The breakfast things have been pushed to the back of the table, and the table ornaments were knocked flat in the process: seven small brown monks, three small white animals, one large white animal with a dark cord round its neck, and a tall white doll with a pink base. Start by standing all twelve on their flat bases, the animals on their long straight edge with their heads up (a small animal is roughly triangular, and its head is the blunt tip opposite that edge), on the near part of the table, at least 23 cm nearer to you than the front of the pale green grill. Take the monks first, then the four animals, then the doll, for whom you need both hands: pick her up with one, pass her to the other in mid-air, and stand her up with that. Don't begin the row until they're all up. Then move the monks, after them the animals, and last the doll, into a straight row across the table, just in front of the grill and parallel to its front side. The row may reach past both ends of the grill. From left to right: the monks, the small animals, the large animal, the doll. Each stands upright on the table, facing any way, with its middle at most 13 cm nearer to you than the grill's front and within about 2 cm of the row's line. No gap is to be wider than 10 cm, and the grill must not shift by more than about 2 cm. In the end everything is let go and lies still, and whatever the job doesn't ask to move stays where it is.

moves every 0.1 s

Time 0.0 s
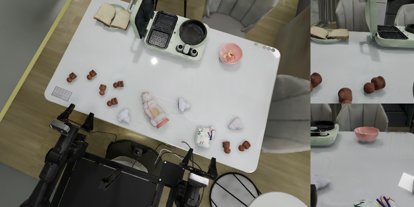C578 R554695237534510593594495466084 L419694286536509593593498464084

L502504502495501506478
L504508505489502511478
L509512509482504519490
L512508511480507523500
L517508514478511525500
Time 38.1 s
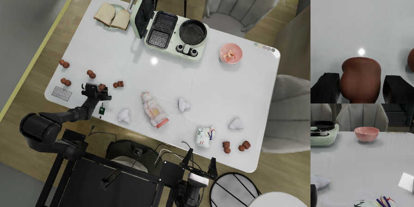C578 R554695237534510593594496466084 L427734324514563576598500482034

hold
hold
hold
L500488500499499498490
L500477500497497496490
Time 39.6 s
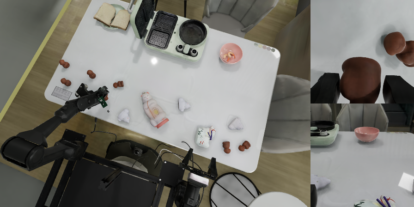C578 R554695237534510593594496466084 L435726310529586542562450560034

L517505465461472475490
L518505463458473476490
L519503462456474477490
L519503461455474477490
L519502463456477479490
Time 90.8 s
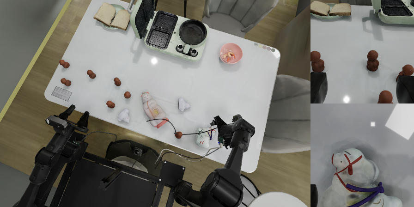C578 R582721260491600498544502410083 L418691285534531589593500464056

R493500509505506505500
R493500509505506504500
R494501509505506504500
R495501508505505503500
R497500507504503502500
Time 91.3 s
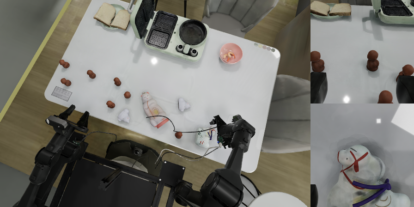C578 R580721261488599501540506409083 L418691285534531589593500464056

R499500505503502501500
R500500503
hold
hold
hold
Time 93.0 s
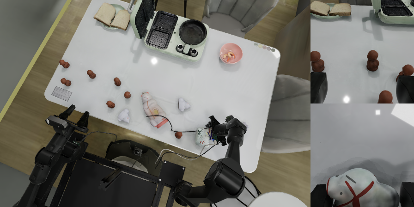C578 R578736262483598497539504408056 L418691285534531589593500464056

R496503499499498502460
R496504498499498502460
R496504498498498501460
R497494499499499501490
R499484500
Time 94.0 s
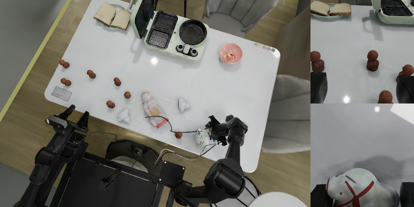C578 R577734262481598496541504409056 L418691285534531589593500464056

R501493501
R501496500
R501498500
hold
hold
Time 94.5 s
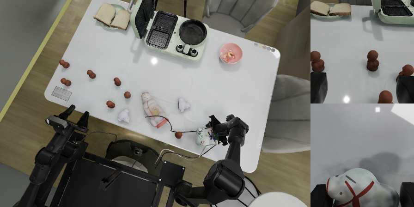C578 R577732262481598496541504409056 L418691285534531589593500464056

R500487503503499498490
R499473506507497496490
R502465516520493489490
R505464525530489482490
R509464531537486474490
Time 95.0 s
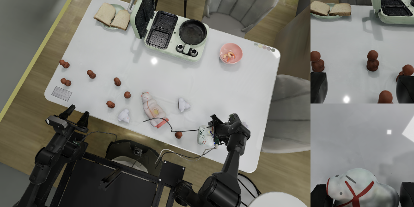C578 R578722265490599511547514413056 L418691285534531589593500464056

R512463534540486469490
R515461535539486464490
R517459536538486460490
R518459536534487456490
R519458535531488452490
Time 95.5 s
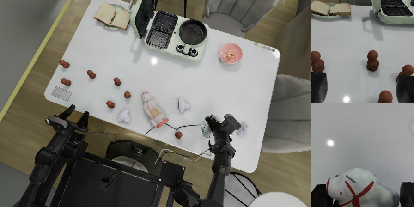C578 R579709275524577559576523439056 L418691285534531589593500464056

R517463533526490454490
R517470525518494461490
R519471520515497457490
R520477518511500451490
R519482518508500444490
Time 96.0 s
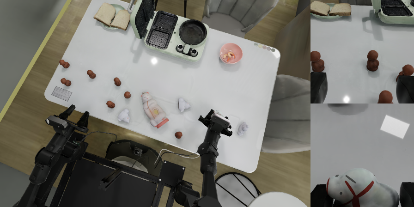C578 R580705281543551574588494453056 L418691285534531589593500464056

R516488517504502445490
R512491515502503448490
R509495511502503457490
R506497507504502465490
R503503504505501479490
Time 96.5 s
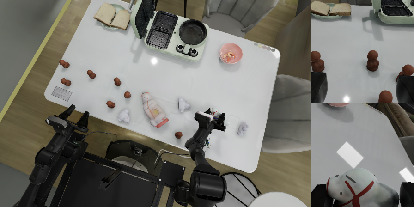C578 R581715286562529573573444461056 L418691285534531589593500464056

R501508504505500489490
R500506503506499494490
R500502504507499495490
R500497503507499494523
R500498501505499495523
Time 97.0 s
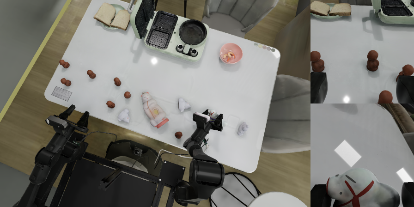C578 R581723286562530572573443462067 L418691285534531589593500464056

R496489498505499494519
R493472497508500491500
R489462495509500490500
R486458493509501490500
R487463492507502491500
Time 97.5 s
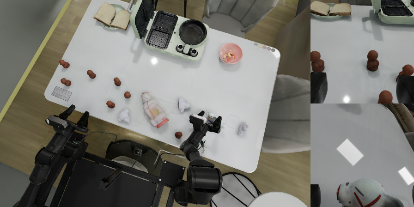C578 R576720283561531573573443463078 L418691285534531589593500464056

R489469492506502492500
R496476495505502492500
R502479498506502492500
R505481500506501492500
R505482501506501491500
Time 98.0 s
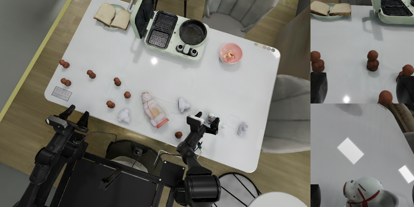C578 R572716281561532572573443463078 L418691285534531589593500464056

R505482501506501491500
R505482501507501491500
R506482501507501492500
R505484501506501493500
R503488502505501494500
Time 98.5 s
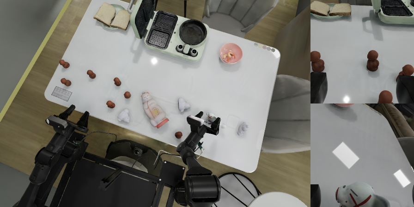C578 R573714281563527573571441461078 L418691285534531589593500464056

R503491501504500496500
R502493501503500497500
R502492501503500498500
R503492500503501498500
R503493500503501498500
R503493500503501498500
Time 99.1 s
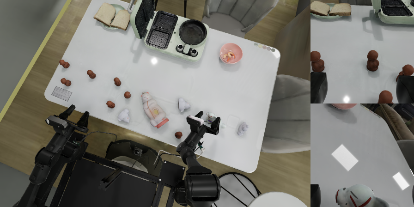C578 R572714282563526574570441461078 L418691285534531589593500464056

R503493500503501498500
R503493500502501497500
R503493500502501497500
R503493500502501497500
R503493500502501497500
R503493500502501497500
R503493500502501497500
R502493500502501498500
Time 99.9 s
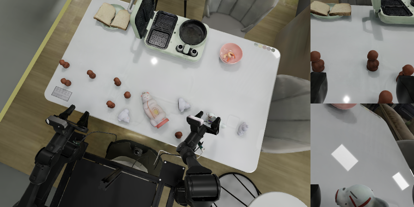C578 R572714282563526574570440461078 L418691285534531589593500464056

R502493500503501498500
R502493500503501498500
R492487493503501497500 L505504501495503505528
R482480486503501496500 L510509501491507511527
R469475472504499499500 L518516501485513519514
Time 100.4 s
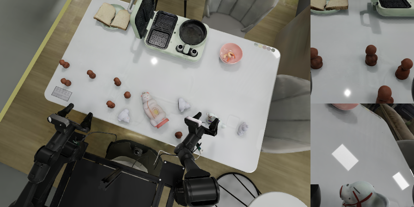C578 R568711279562526574571440462078 L420692285536538585592504460082

R463472462505498503500 L522522500482518525500
R472466463513495514500 L526526498480521529500
R482462468519491524500 L526527496479524531500
R487463472522487529500 L524526495480524533500
R480472476520480532500 L523526494482526534500
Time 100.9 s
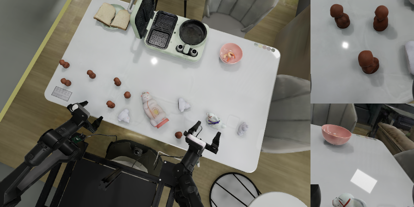C578 R563691265557513581580466450078 L430700285537570561571521433083

R471485476514474530500 L523527492482527533500
R465491474509472526500 L521527492482527534500
R464504470499476519500 L519528491482528535500
R465516469490480513500 L518527489483528536500
R467535470479484507500 L517527489484529535500
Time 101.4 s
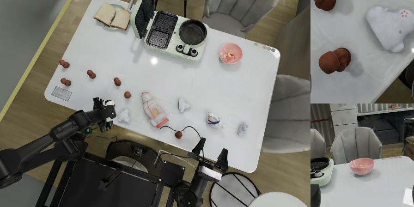C578 R562675246542498591591508459078 L445712284515595526523523405083

R465540486478485504500 L505518490489520525500
R460546487474484503500 L504516490489520525500
R464546488474488505500 L507517490488522527500
R471544492476488507500 L502511490490517522500
R482544488476492509500 L502511491490519523500
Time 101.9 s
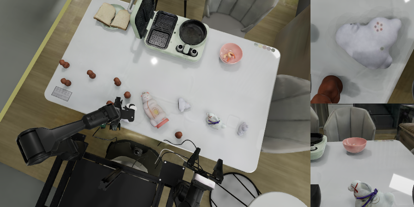C578 R557682237541510591591497459078 L456720284495599513488512401083

R488537492481493510500 L501510490490517523500
R494534494483496511500 L502511490490518523500
R497531496484498510500 L493503490493512517500
R499528497485500509500 L484494491496506512500
R500528497485501508500 L478488491497501510500
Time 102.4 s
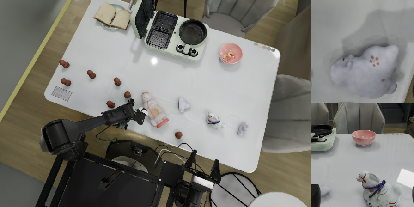C578 R555684236536513592593498464078 L464728284483598508469503405083

R500528497485501507500 L477486491498500509500
R500528497485500508500 L477486491498499509500
R500526497485500507500 L477486491498499508500
R500523497488501506500 L479487492498499507500
R501519497490501503500 L482490493498499506500
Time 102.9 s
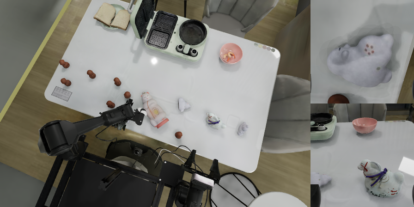C578 R555687235535522591593500464078 L462725283480598508468502405083

R501514497493501501500 L485495494498499506500
R500509498495500501500 L490498496498499505500
R500505499 L494500498499500503500
R500503500 L497500499
hold
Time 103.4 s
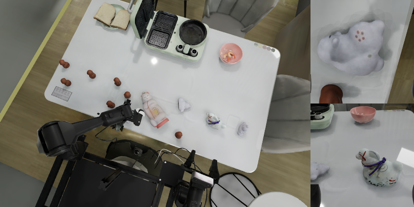C578 R555691235535528589593499464078 L458724282476597507469499405083

hold
hold
L504510503500501499500
L508521507500502497500
L509531509501502496500
L509537510501501496500
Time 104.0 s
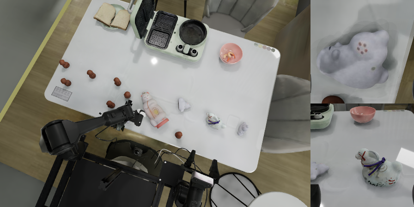C578 R555691235535528589593498464078 L460730283477597507466499406083

L505533509501500497500
L502528507501498497500
L502518505501498497460
L503510504501498497460
L503507503501498498460
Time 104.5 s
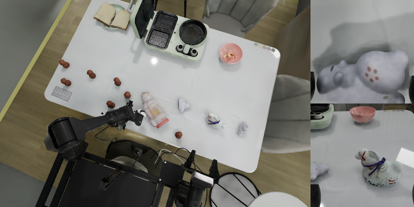C578 R555691235535528589593499464078 L459736284478597508466500406077

L503507503501498498460
L503507503501498498460
L503498502
L502490501
L502491502
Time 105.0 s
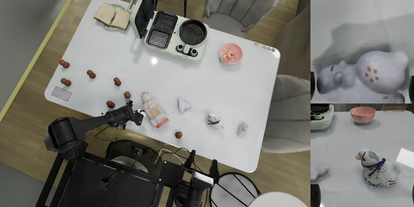C578 R555691235535528589593499464078 L459736284478597508467500406077

L503492502
L503493502
L504494502
L504494502
L504494502
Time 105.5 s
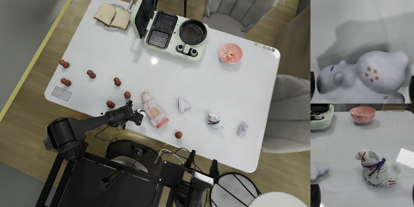C578 R555691235535528589593499464078 L459735284478597508467500406077

L503495502
L502497501
hold
hold
hold
L503487500501499497490
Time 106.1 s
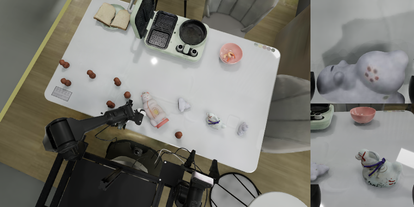C578 R555691235535528589593499464078 L460734284479597509467501406077

L505474500503498494490
L515472502509495480490
L524476503514492468490
L532482502515487457490
L538483502513486451490
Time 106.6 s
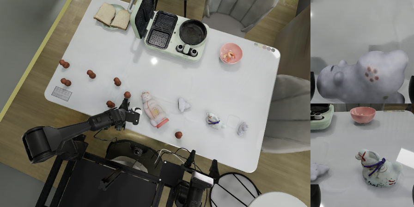C578 R555691235535528589593499464078 L464724285505598520478520405077

L542482501509485448490
L544480501505484446490
L544480499498483445490
L542478500495484446490
L534479501495489458490
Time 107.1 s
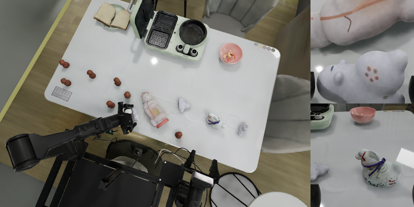C578 R555691235535528589593499464078 L475721284557575534522526406077

L534481496489492458490
L535484492484494456490
L533490491480493455490
L531493492479494458490
L525496496485495466490
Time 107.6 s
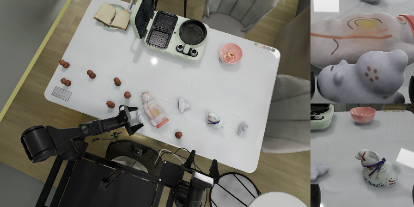C578 R555691235535528589593499464078 L483724281580553528539491408077

L519499500490496473490
L513500502497497481490
L509500504501498485490
L508497505503499487490
L507495505504499488490
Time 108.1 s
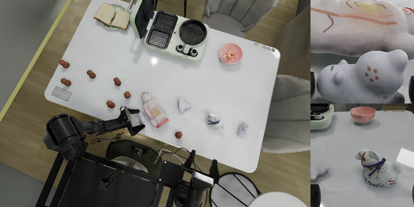C578 R555691235535528589593499464078 L484733280584548526540480410077

L507490504504499489514
L507486504504499490508
L507484504504499490506
L507484504503499490500
L508484503503499490500
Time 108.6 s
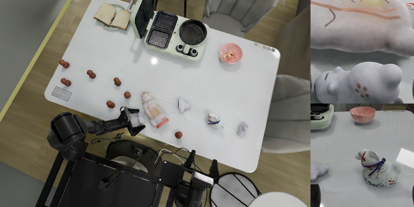C578 R555691235535528589593499464078 L484734280584548527540480410083

L508483503503499489500
L508483503503499489500
L507484503503499490500
L506485503503499492500
L505488502502500494500
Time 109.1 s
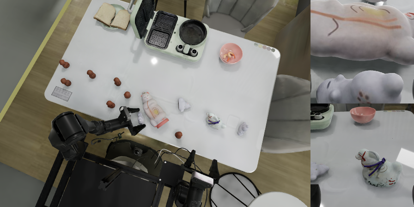C578 R555691235535528589593499464078 L485732281585544529540480411083

L504490501502500495500
L504491500501500495500
L504491500501501495500
L505490500501501495500
L504490500501500495500
L504491500501501495500
L504491500502501495500
L504490500502501495500
L505490500502500495500
L504491501501500495500
L504490500501501495500
L504490500502500495500
L504491501502500495500
L504490501502500495500
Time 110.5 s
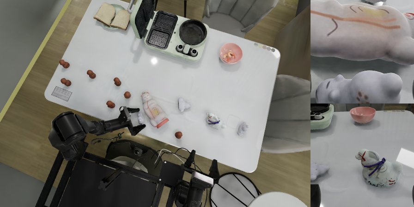C578 R555691235535528589593499464078 L485732281585543529540480411083

L504490502502500495500
L504490501501500495500
L504490501501500495500
R499502506494501507506 L497481500500500495500
R498504512488501513506 L489471499499500495500
R497506522480501520500 L476459498499500496500
R498504517485501516500 L479474498
R498502509491501509500 L484498498497500505500
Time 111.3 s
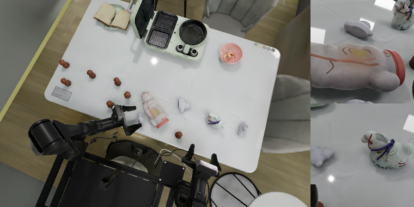C578 R555693241529549582592507463083 L481716280591530529536477410083

R498501501497500504500 L489518499496499511500
R498500499 L491523501496498512500
R499499498 L491523501496498512500
R499499498 L491524502496498512500
R499499499 L491523502496498512500
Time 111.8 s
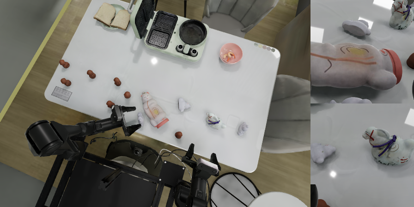C578 R554693241528551581592509463083 L481716280591531528536476410083

L492520501497498510500
L494517501498499509500
L495513500498499507500
L496509500499499505500
L498505500
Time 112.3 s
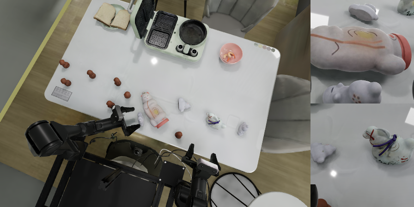C578 R554693241528552581592509463083 L479720280588539528539477411083

L499502501
hold
hold
R499502506495501505500
R497505512490502510500
R494511522483504516500
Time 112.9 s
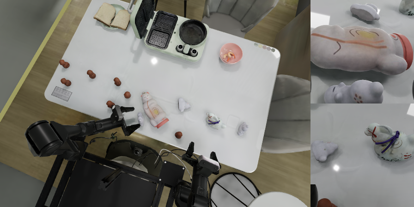C578 R554693243524558577591514461083 L479721280587539529539477411083

R493516528478505519500
R493521535474508520500
R491525539471509521500
R488527542472513521500
R486527542473515521500
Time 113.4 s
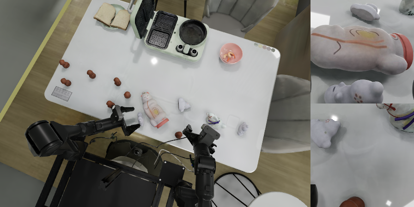C578 R551702262511587548580521444083 L479721280587539529540477411083

R485527542475518519500
R484525541476519517500
R483525541477520515500
R483524540478521514500
R483521538481521512500
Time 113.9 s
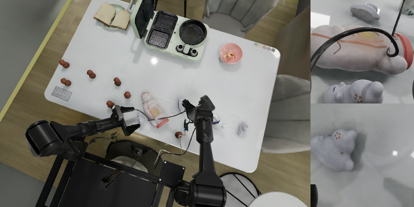C578 R546714287499598520556517419083 L479721280587539529539477411083

R482517537484521511500
R484512528486518509500
R485507520488515507500
R488498503491508504500
R492489491494504502500
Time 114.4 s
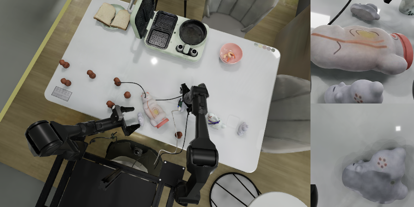C578 R543726303493599510535512407083 L479721280587539529539477411083

R494482484495501501500
R494480483496500501500
R494480483496499501500
R494480483496499501500
R496482485496499500500
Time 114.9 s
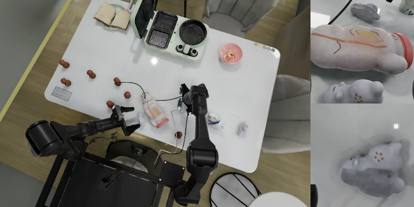C578 R542723302492599508535510407083 L479721280587539529539477411083

R497487489497499500500
R498494492
R500499495
R501501497
hold
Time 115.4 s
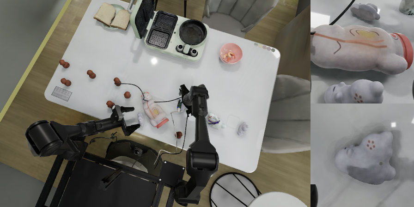C578 R541721299492599507535509407083 L479721280587539529539477411083

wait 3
R502509503
R504517506498501499500
R505527508497502499500
R506535510496502499500
R505534509496501499500
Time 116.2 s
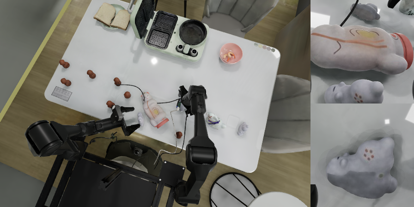C578 R541728299492600501535504406083 L479721280587539529540477411083

R504530508497500499500
R502525505
R501522502499500500500
R501514502500500499460
R501509501500500499460
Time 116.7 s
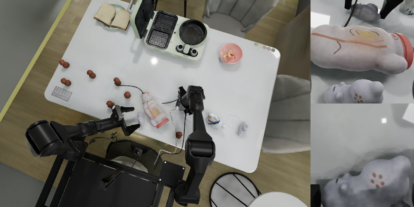C578 R541737301492600499534501406076 L479721280587539529540477411083

R502507501500500500460
R502507500500500500460
R502506500499500499460
R501497500500500500490
R501486500
R501487501
R501489502
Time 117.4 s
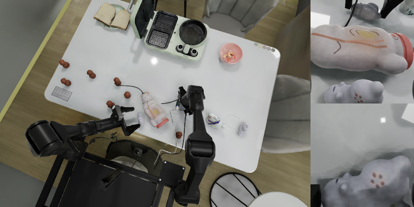C578 R541736300492600498534501406076 L479721280587539529540477411083

R501490502
R501491503
R501491502
R501491502
R501493502
